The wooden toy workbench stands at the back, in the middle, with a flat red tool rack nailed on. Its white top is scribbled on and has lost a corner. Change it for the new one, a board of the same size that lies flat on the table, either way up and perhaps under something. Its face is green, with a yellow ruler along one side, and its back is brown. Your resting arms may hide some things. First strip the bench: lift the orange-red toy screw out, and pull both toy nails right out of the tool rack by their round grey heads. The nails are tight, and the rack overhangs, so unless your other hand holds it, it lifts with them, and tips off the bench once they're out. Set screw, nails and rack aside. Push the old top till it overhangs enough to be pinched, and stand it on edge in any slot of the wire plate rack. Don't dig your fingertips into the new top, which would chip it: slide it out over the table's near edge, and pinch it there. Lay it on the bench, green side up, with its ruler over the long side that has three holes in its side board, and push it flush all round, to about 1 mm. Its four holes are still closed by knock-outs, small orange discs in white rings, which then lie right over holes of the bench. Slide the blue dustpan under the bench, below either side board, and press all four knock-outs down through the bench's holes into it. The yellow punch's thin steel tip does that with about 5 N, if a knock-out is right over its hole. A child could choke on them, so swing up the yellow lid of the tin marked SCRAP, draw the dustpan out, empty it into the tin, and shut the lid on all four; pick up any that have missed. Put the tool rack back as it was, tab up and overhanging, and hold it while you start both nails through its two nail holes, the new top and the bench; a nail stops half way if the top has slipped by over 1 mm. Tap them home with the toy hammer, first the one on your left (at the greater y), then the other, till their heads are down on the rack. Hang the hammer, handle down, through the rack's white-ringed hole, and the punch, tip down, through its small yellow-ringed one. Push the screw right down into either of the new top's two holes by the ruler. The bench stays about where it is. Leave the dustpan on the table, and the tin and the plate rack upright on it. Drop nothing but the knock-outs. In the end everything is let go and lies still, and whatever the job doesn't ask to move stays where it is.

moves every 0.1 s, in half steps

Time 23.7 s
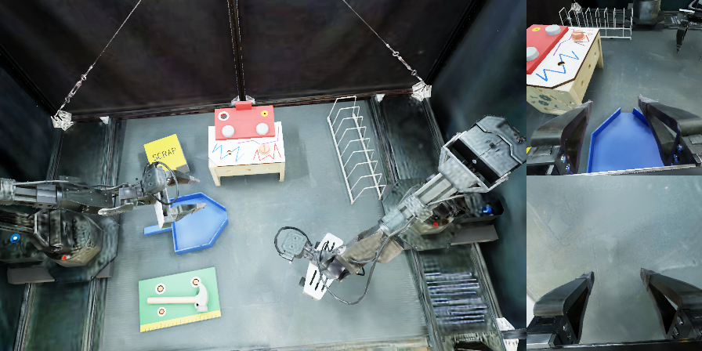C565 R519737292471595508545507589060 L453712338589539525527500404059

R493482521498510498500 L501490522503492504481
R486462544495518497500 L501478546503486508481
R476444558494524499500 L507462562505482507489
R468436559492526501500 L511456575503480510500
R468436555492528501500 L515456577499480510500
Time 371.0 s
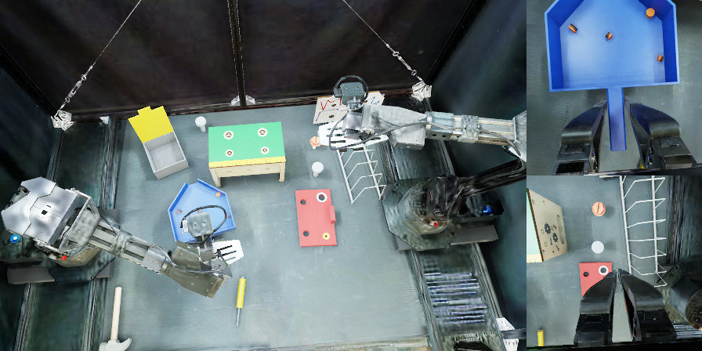C565 R541698362499595531600499506000 L454728309482580557596501529020

L425492527497488505490
L443494522498490502490
L447498540498490502490
L445500556498488502490
L446502574498488502490
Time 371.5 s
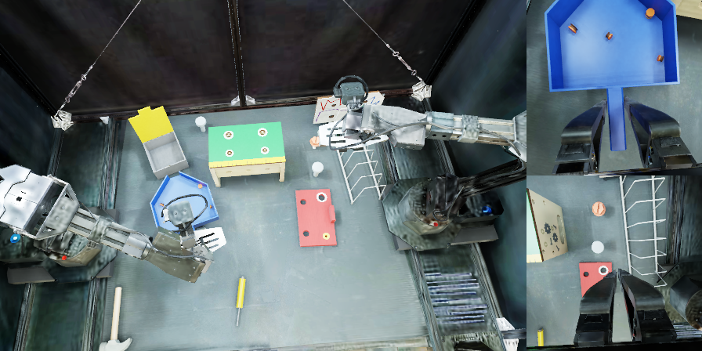C565 R541698362499595531600499506000 L444726316478581555594501535020

L455504583498490502490
L463508578499492504490
L468508569499494504490
L472508557499496504490
L477508536
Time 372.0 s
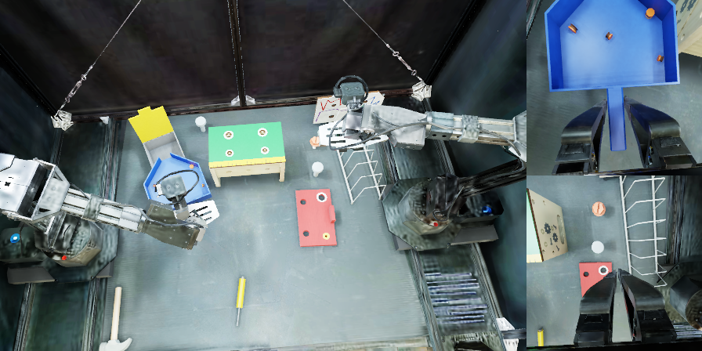C565 R541698362499595531600499506000 L439727330476581553592501539020

L480508529
L480508527501498504490
L480508529
L480506527499496504490
L479506523
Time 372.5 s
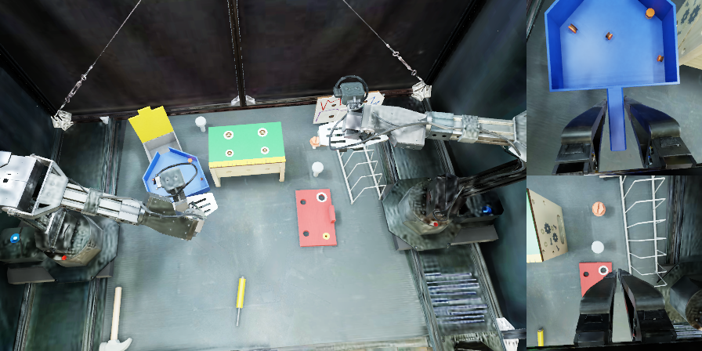C565 R541698362499595531600499506000 L438727335476581553592501540020

L479506523
L481508521
L481508521
L482508515
L483506510
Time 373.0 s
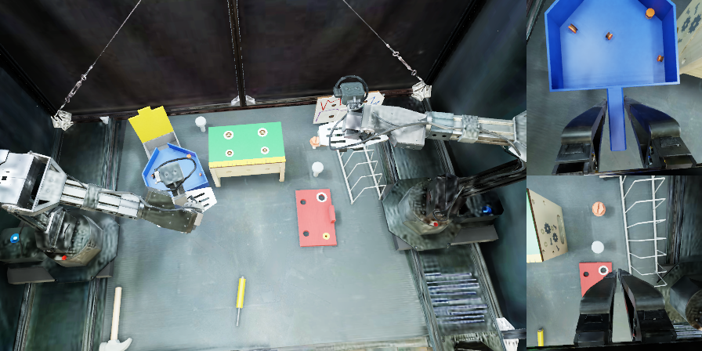C565 R541698362499595531600499506000 L437727338476581553591501541020

L485506506
L484506504
L484506504
L484506504
L484506504
L486506504
L486506504
L484506504
L486506504
L486506504
L487506506
L486506504
L484506504
L486506504
L486506504
L484506504
L486506504
L486506504
L486506504
L487506506
L486506504
L488504504
L488504504
L488504504
L489490506490498497490
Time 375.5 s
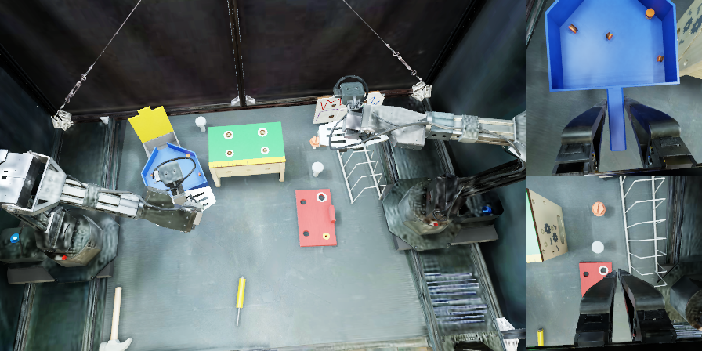C565 R541698362499595531600499506000 L437727339475581553592502540020

L487478510479498495490
L486470512473498492490
L488468512472496488490
L491466509472496486490
L493466507470496486490
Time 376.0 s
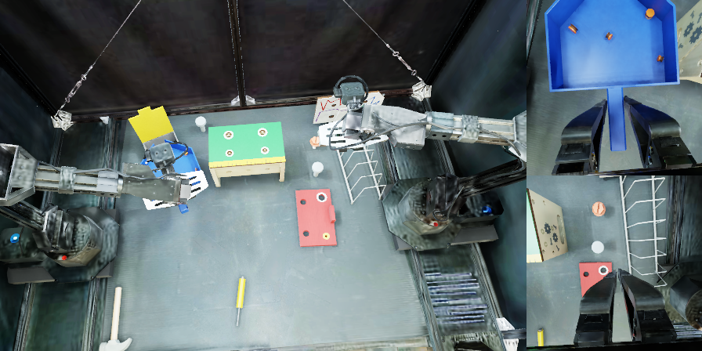C565 R541698362499595531600499506000 L434720341481592536592503540020

L495464509470498486490
L499462508472498486490
L499460510472496486490
L501460508469496484490
L500462512469496484490
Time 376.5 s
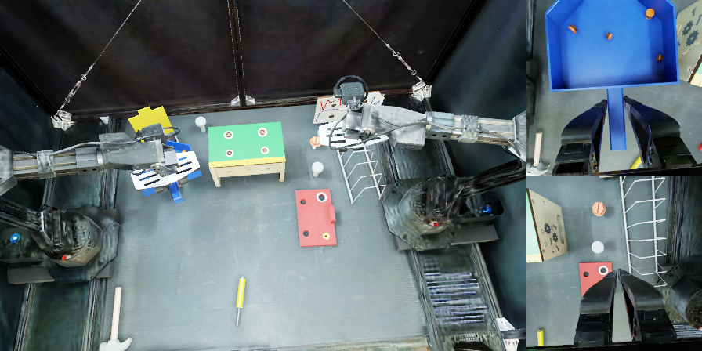C565 R541698362499595531600499506000 L433712343490598515592504539020

L498466516469496484490
L497468521471496484490
L497468525471496484490
L496466527471496484490
L496468527469496484490
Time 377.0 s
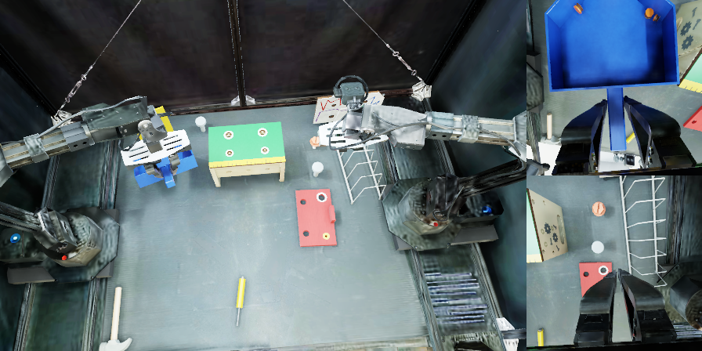C565 R541698362499595531600499506000 L431705348500600493592503539020

L498468527469496484490
L498470527469496484490
L498474529469498484490
L496476531469498484490
L497478533469496484490
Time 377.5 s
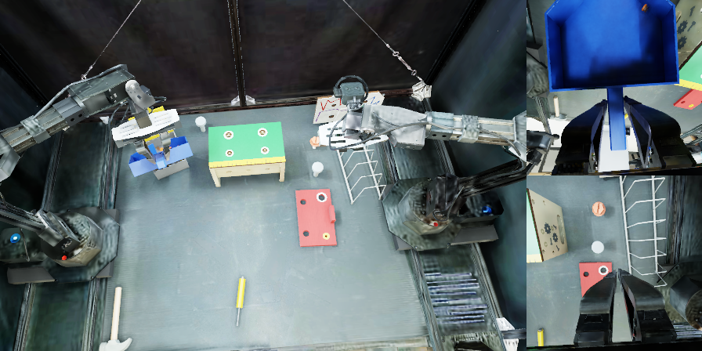C565 R541698362499595531600499506000 L428699354509596472592502538020

L495480535467496484490
L495480537469498482490
L494480539469498482490
L495482537471496484490
L497484533474496486490
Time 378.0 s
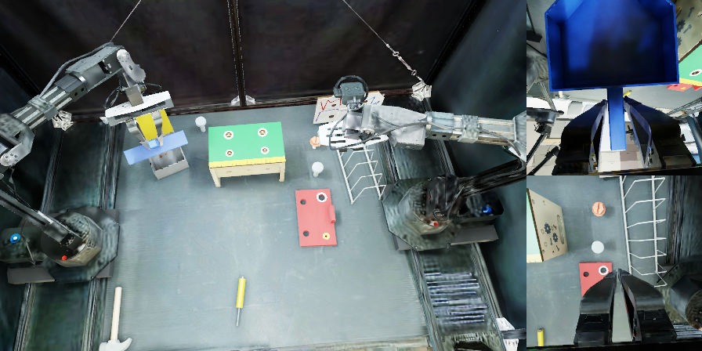C565 R541698362499595531600499506000 L424695362518586453592502539020

L500486526478498487490
L505490518486498490490
L506490513489498492490
L506490513489498492490
L502492516486498490490
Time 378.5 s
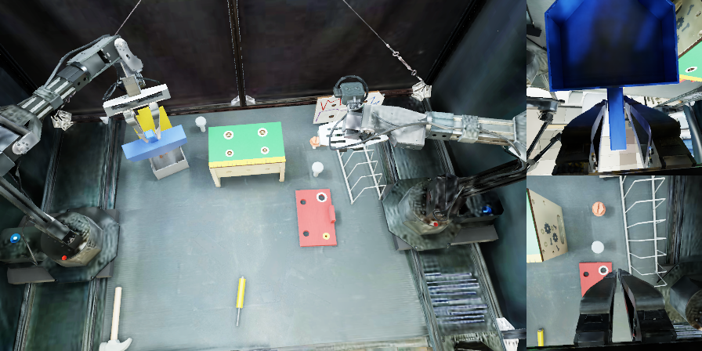C565 R541698362499595531600499506000 L423693365521581445592502538020

L503492518486498490490
L501490518486498490490
L504490516491498491490
L505492509495498493490
L509496505497498494490
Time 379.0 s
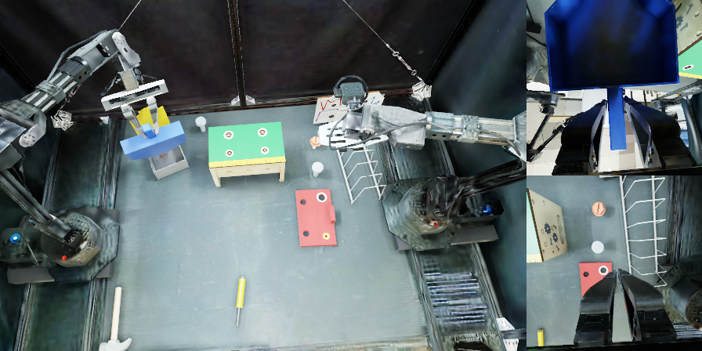C565 R541698362499595531600499506000 L422692367523577440592502539020

L508498503497498494490
L508498503497498494490
L508498503497498494490
L508498503497498494490
L508498503497498494490
L507498503
L505498503
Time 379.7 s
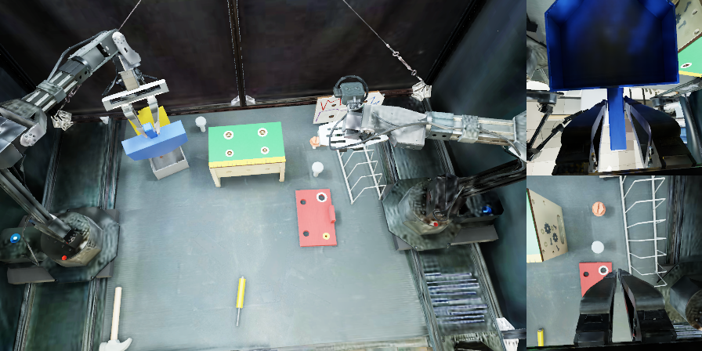C565 R541698362499595531600499506000 L423692367525576440592501539020

L503498504
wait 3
L511504480515500506490
L520512457528500512490
L529514433539502517490
L531514423541504518490
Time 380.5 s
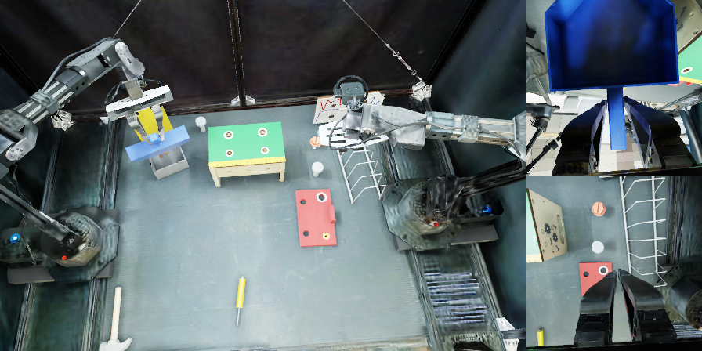C565 R541698362499595531600499506000 L426693363521585451591501541020

L530516425541504520490
L526520430541504520490
L526528428541504520490
L526532428541502518490
L515524449528504512490
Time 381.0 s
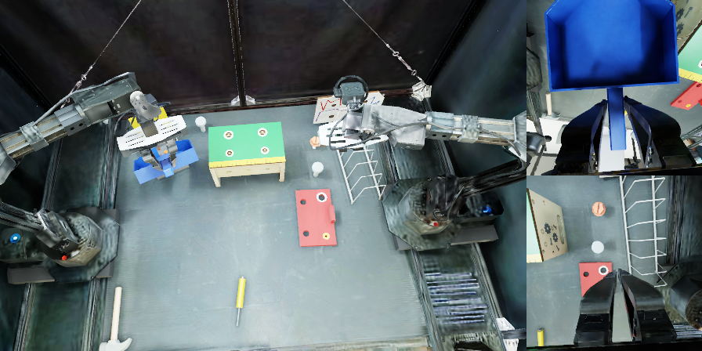C565 R541698362499595531600499506000 L434698346507598481591501540020

L513528452528504514490
L515534449533500518490
L515528451526504512490
L513532448526508512490
L509542452532504514490
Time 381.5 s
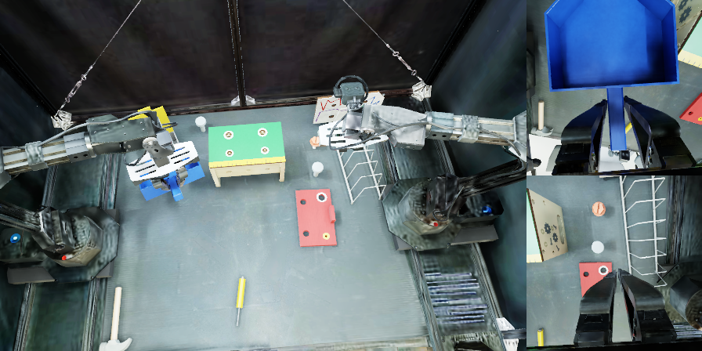C565 R541698362499595531600499506000 L437703336498600500591502542020

L510542454528506514490
L505554453526510514490
L496566460526508514490
L495564462524508513490
L493568463522510513490
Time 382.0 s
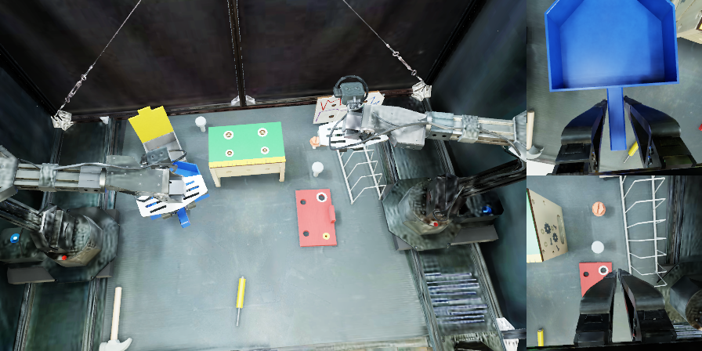C565 R541698362499595531600499506000 L440714326491598518592501539020

L491572463524510511490
L489568467522510511490
L489570465522510511490
L489572465522510513490
L488564471520510511490
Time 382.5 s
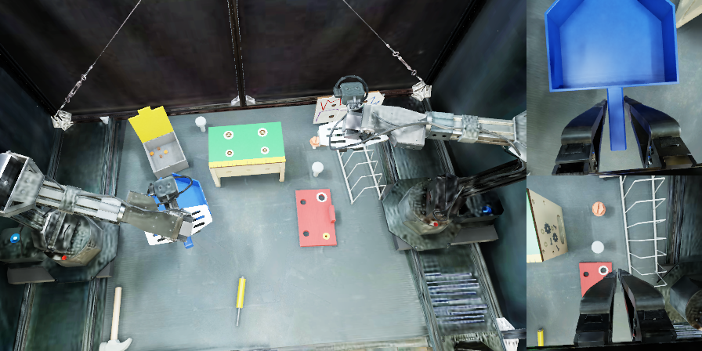C565 R541698362499595531600499506000 L439727318486594532593502537020

L486560476520510509490
L486554486518508510490
L484550490518508510490
L483534496513508508490
L484530498511508506490
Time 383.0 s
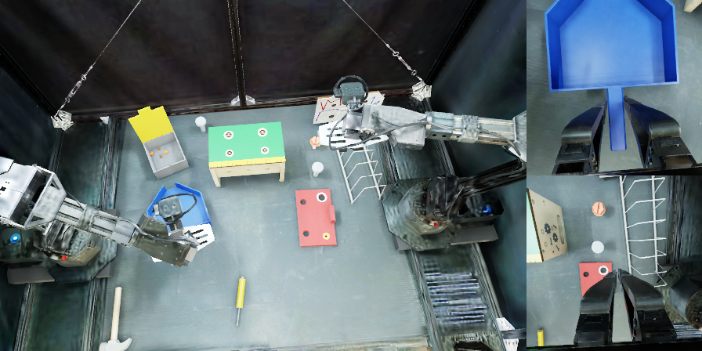C565 R541698362499595531600499506000 L438737314483590540594502534020

L484528500509506505490
L486528500509506505490
L486524500509506505490
L484522502509506505490
L484520504507506505490
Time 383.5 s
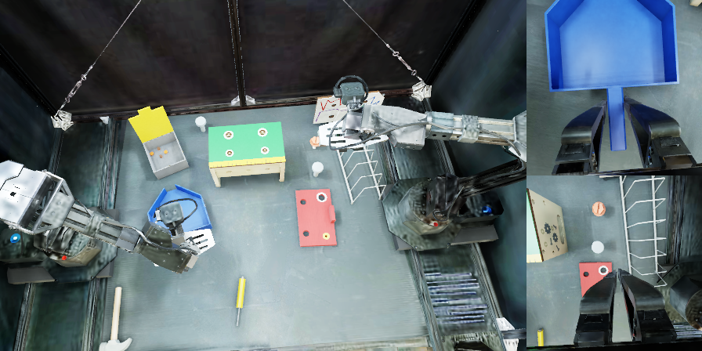C565 R541698362499595531600499506000 L438741313483589543594502534020

L486520504507504505490
L486520504505504505490
L486514504505506503490
L486508504505506503490
L488506504505504503490
